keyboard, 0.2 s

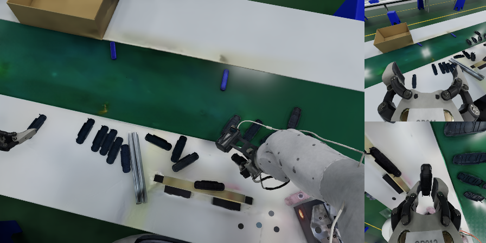R 184 925 245, -18 97 17, 67 0 74, 27. L -397 726 321, 57 26 78, 81 1 -59, 126. Camera 975, 0 92 38, 100 0 0

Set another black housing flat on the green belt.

R> a16 f1 w20 q2 x15
